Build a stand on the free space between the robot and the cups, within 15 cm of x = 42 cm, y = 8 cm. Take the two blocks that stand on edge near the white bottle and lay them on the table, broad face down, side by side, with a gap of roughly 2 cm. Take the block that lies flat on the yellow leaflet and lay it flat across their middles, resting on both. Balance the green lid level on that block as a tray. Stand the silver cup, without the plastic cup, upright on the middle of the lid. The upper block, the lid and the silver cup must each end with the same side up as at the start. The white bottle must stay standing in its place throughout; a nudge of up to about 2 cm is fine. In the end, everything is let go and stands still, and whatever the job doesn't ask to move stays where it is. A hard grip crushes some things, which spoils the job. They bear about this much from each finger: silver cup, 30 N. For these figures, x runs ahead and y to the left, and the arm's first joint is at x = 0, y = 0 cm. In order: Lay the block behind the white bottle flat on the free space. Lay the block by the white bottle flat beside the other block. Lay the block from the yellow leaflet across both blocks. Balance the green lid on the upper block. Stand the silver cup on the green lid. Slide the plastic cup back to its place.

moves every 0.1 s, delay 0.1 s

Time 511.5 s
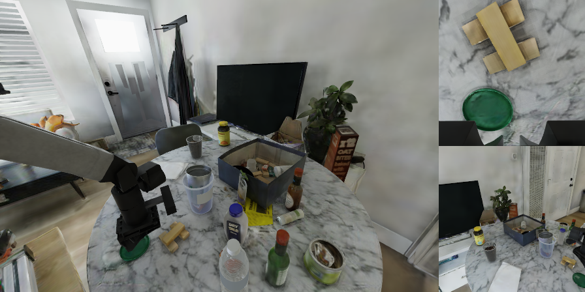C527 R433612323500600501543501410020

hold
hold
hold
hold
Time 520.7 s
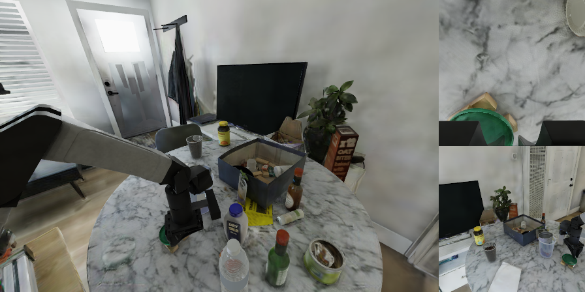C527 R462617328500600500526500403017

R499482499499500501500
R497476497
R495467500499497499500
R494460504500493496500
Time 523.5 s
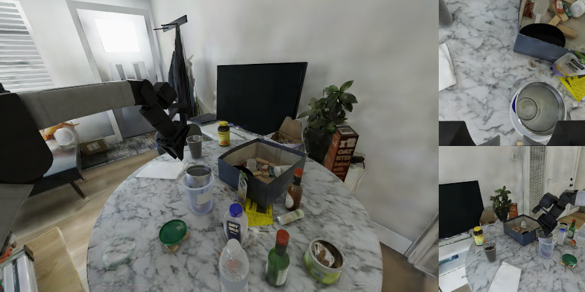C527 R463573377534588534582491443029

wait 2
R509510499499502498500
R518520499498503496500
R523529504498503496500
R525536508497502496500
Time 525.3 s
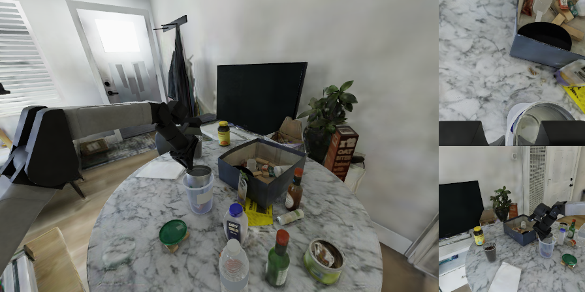C527 R471588382537587533581487443003

R500502498
R500503497
R500503497
R500503497
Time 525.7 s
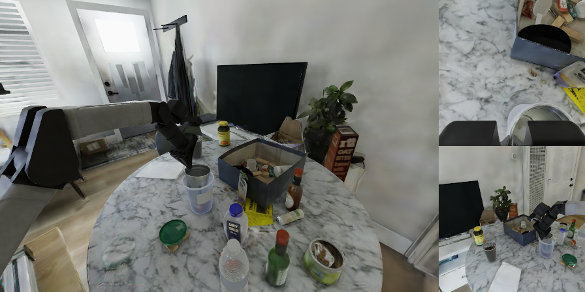C527 R471588382537587534581488443003

R500503497
R499503497
R499503497
R499503497
R499503498
R499503498
R499503498
R499503498
R499503498
R499503498
R499503498
R499502498
R499502498
R499502498
R499502498
R499502499
R499502499
R499502499
R500502499
R500502499
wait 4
R500489497500500499497
R499477494501501497497
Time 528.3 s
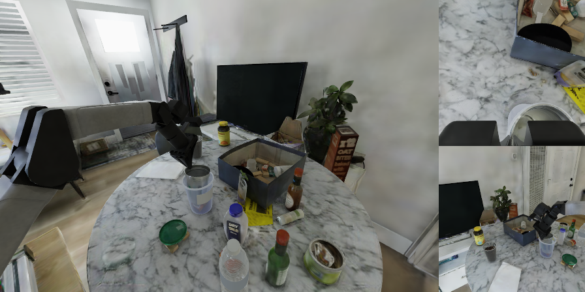C527 R471588382536587533581488443003

R498466493502501496497
R498455493504500494497
R497441493507500493497
R498427496510499491497
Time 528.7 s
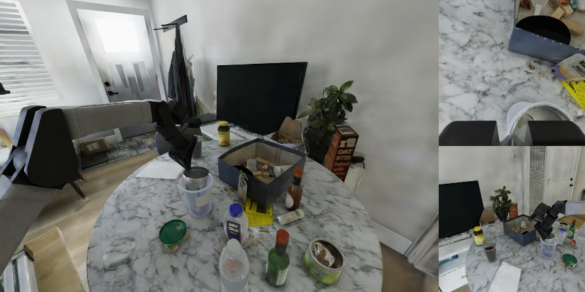C527 R469588378535590527581486443003

R500414500514499488497
R501407503517499487497
R499406501517500486497
R496408497517501486497
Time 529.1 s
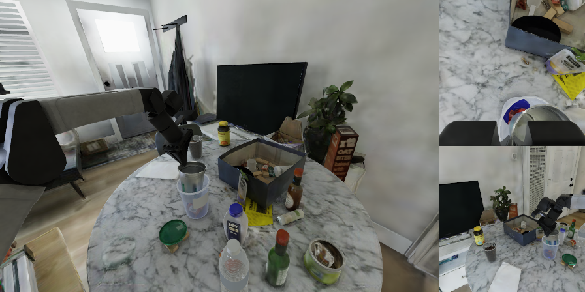C527 R468575374537588529581485443003

R489417481512503486497
R481426468507505486497
R476445460506506487497
R476461459507505488497
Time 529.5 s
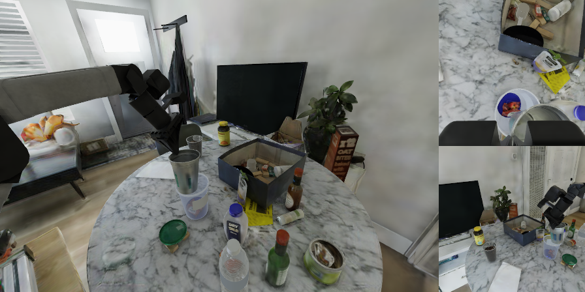C527 R462562364544586527578479442003

R481483471514502492497
R488493488522498493497
R494507502528496494497
R498515511530494494497
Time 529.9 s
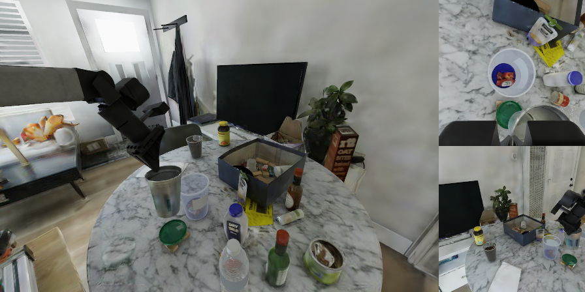C527 R452571347541588524579478442003

R506511520533495491497
R511503528535495487497
R510496524526496489497
R507493516515498493497
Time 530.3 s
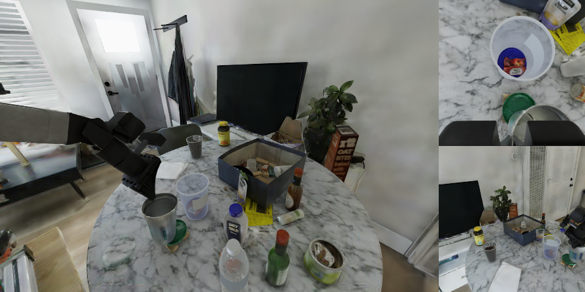C527 R449589341538587532580486442003

R509480519513499493497
R508479516512499494497
R508479516512499494497
R508479516512499494497
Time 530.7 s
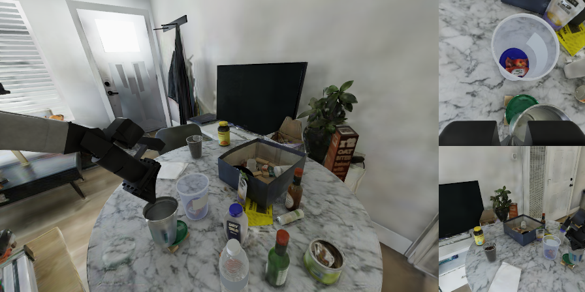C527 R449589342539586534580486442003

R508479516511499494497
R508479516511499494497
R507479516511499494497
R507480514510499494497
R506484511508500495497
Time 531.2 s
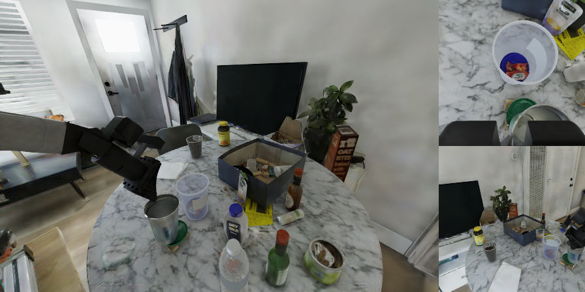C527 R450586344541583539580487442003

R504490508505500497497
R501498503
hold
R499502499
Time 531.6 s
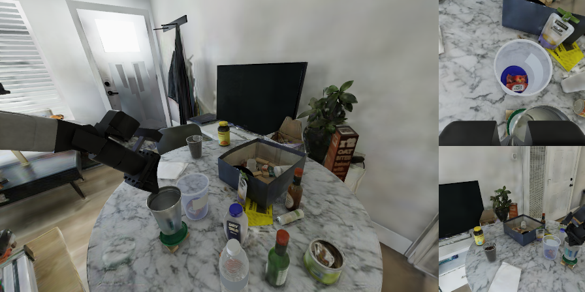C527 R452583346543579543580488441003

R499502499
R499502499
R499502499
R499502499
R499502499
R500502498
R500502498
R500502498
R499502499
R500502499
R500502499
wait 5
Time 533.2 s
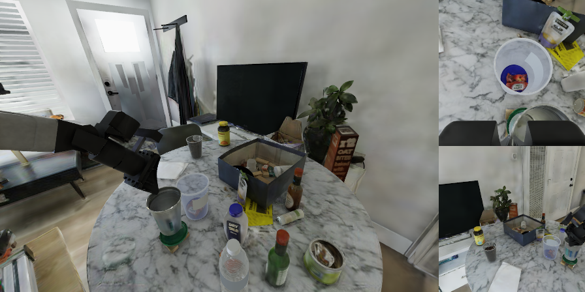C527 R451584346543580542580488441003

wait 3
R500503500499500499497
R500507499498500499497
R501510500
R501511501498500499497
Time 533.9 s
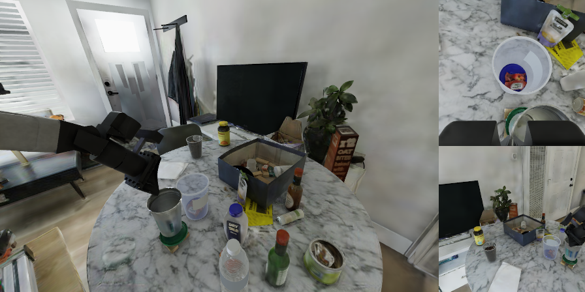C527 R452585345544580540580487441003

R501511503500500498497
R501509506502500498497
R500506505503499499497
R500504504502499500497
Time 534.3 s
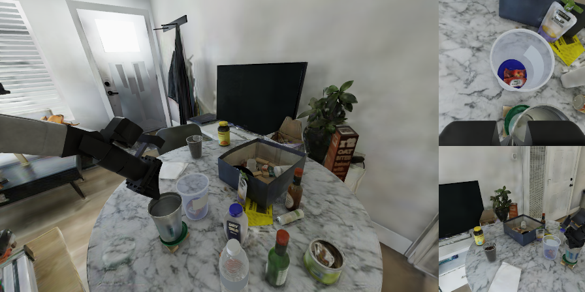C527 R452589345544581539579485441003

R500502503
R500501503
R500501504
R500501504
R499501504
R500501504
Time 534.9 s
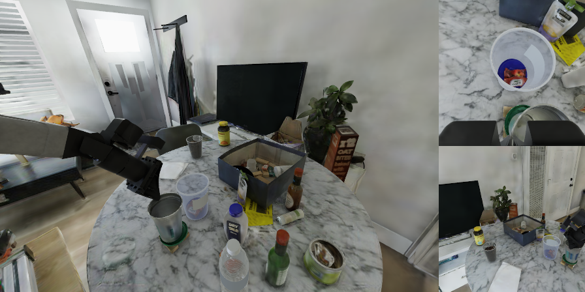C527 R452589345544581539579485441003

R499501503
R499501502
hold
hold
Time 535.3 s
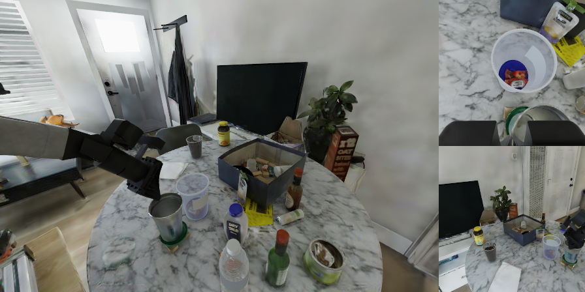C527 R452590345544581540580486441003

hold
hold
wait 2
R500499500500500500521
R500499500500500500521
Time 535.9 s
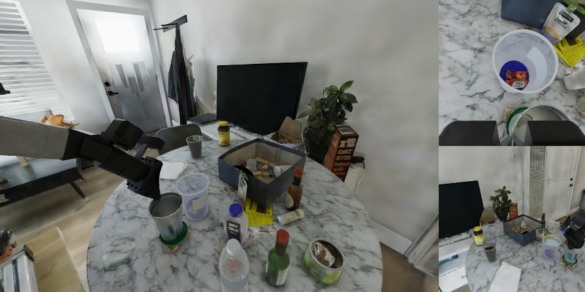C527 R452589346543580540580486441004

R500499500500500500519
hold
R499495499
R498491497499500501500
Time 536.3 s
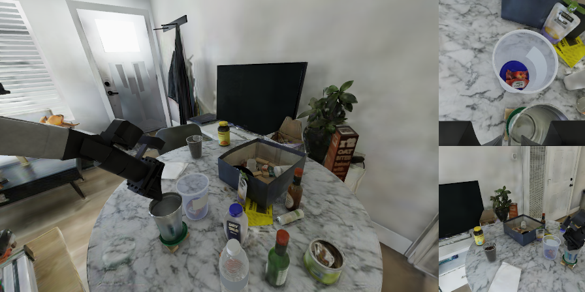C527 R452589346543580540580486441024

R498485495
R497479494498500501500
R497471496
R498466497
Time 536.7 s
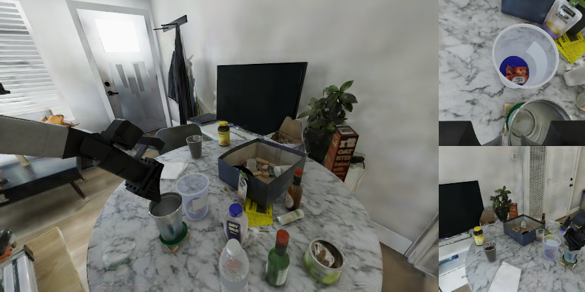C527 R451588344542583538580486442024

R504470511502501500500
R510476524502502500500
R516485540
R519497547500502501500
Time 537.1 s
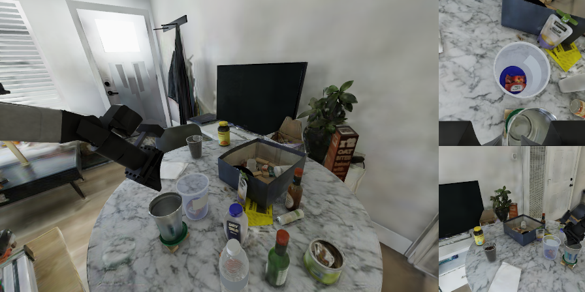C527 R454580351543580541580487441024

R517509547
R517514546499503501500
R517519541
R517522537
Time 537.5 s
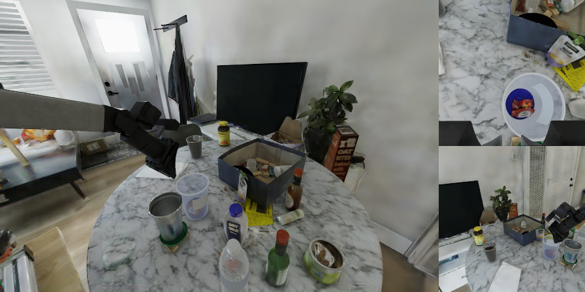C527 R460585367542581540580487442024

R516520529503502498500
R515516524506502496500
R510513513504502498500
R506515505500502500500
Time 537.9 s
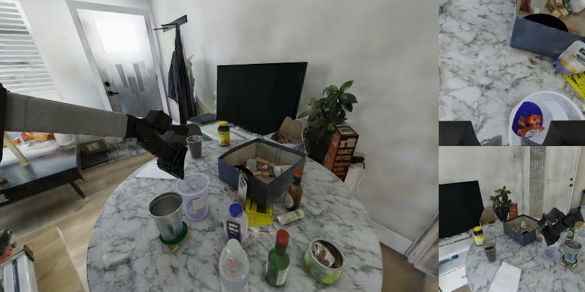C527 R464591374543580542580488441024

R503515500497502501500
R501513499497502501500
R501507499
R502502499
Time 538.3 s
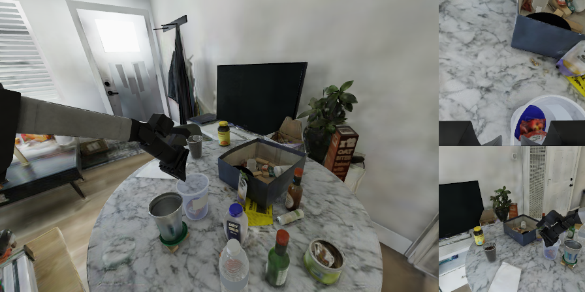C527 R464595374542581540580487442024

R502501499
R502501500
R502501500
hold
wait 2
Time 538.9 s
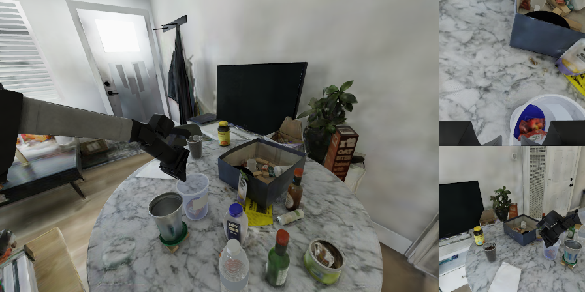C527 R464596374543581539579487440024

R500498501
hold
hold
hold
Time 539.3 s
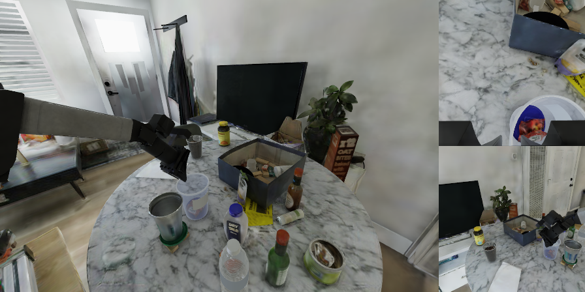C527 R464595374543581539579487440024

R500499499500500500476
R500499500500500500476
R500499500500500500489
R500499501500499500496
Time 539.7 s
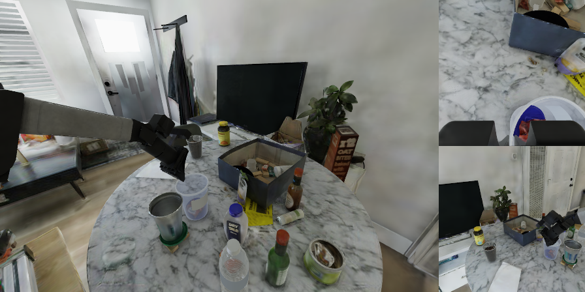C527 R464595374543581539579487440005

R500499501500499500496
R500499501500499500496
R500495500
R499491499499499501496
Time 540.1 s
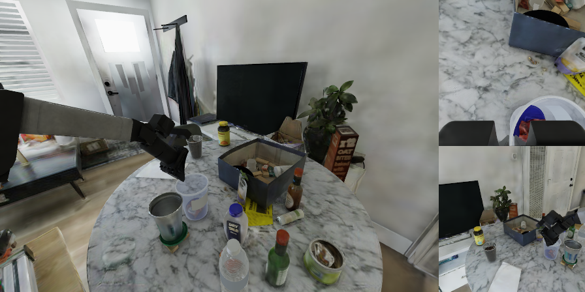C527 R464595374543582539579487440005

R500492501
R501493504
R504498509
R506504512499498501496
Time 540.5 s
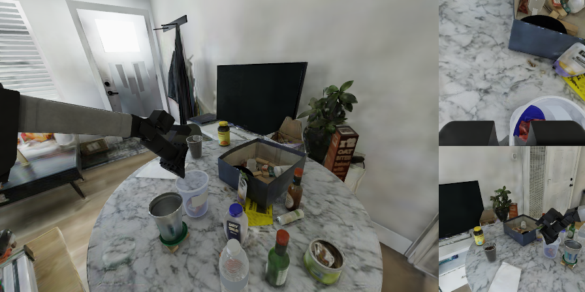C527 R465592375543581539579487440005

R507506514
R506506513500497500496
R504506508501498500496
R503506504501499500496
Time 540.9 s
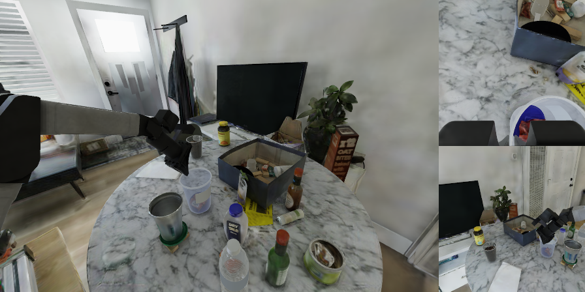C527 R467594380543582539579487440005

R503505504
R503504504
R503502504
R503499504
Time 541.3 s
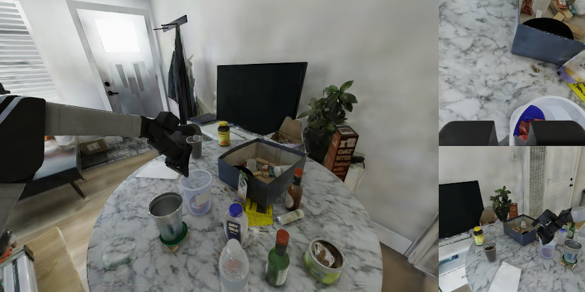C527 R467595379542582538579487441005

R503498504
R503498504
R503499504
R503499502
hold
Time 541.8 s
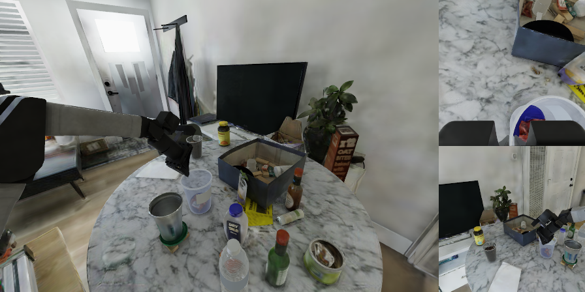C527 R468595380543581540579488440005

hold
hold
R499501499
R499501499
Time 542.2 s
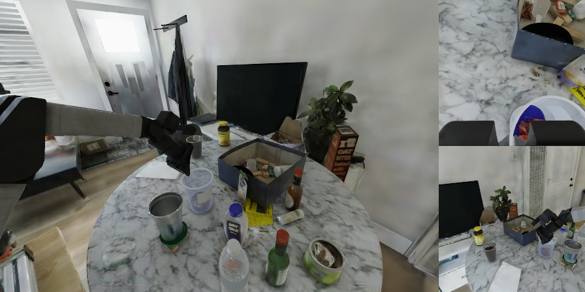C527 R468595381543581541580488441005

R499501499
R499501499
R498501499
R499501499
R499501499
R499501499
R499501499
hold
R499501499
R499501499
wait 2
R500502500
R500503500
R500503500500500500519
R500503500500500500519
R500503500500500500518
R500502499
R499496498
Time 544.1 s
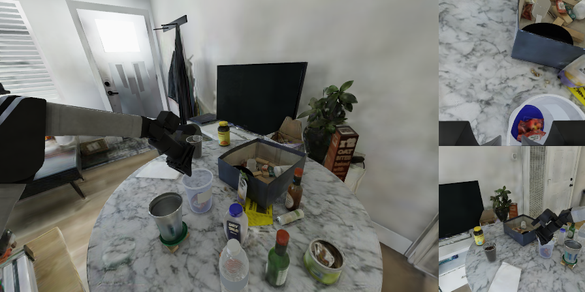C527 R468595381543581541580488441024

R499489498
R497483497499500501500
R494477496
R492466494
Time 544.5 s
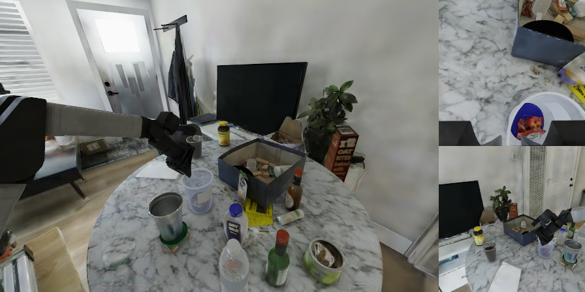C527 R467595380542582539580487441024

R490458493501501501500
R480446486501502500526
R472434482502502498526
R465436478503503498516
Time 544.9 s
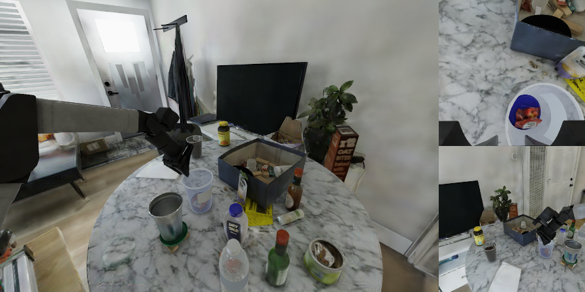C527 R464587376541584536580487441053

R463448473502504498500
R469465475501503499500
R476477480501501500500
R486486488
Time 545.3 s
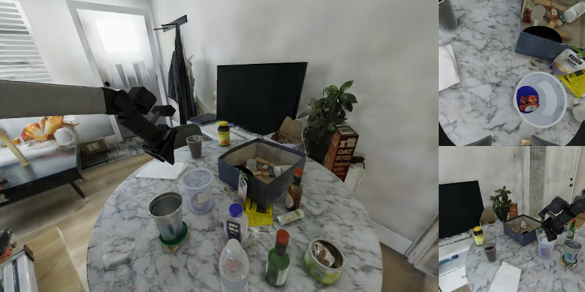C527 R453574372542581540580487442050

R493488491
R496488494
R497487495
R497487495
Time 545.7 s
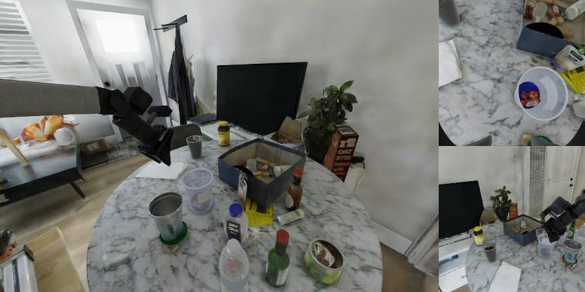C527 R452574371542582539580487442050

R497486495
R498488496
R498492497
R499498498
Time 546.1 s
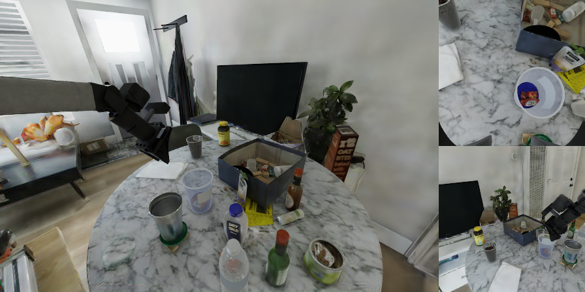C527 R452570370543580541579488441050

R499503499
R500503499
R500503500
R500503500
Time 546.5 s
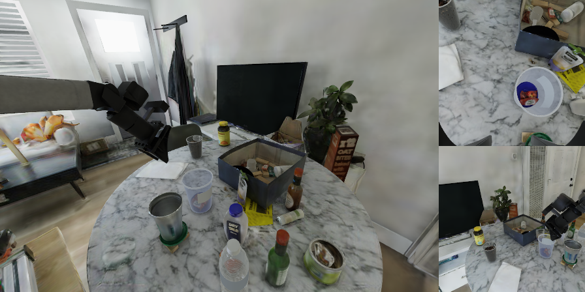C527 R451570370543581541579488440050

R500502500
R500502501
R500502501
R500502501
hold
R501502501
R501502501
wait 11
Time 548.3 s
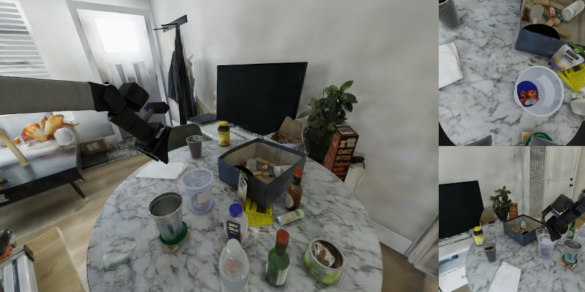C527 R451571370543581540579488440050

hold
hold
hold
hold
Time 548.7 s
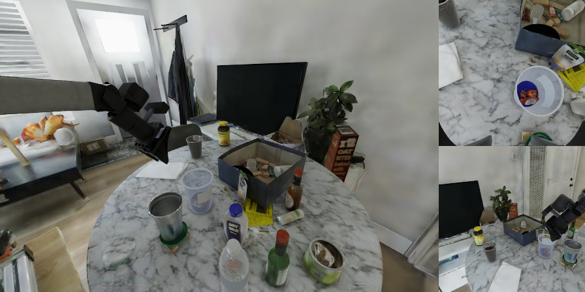C527 R451571370543581540579488440050

done
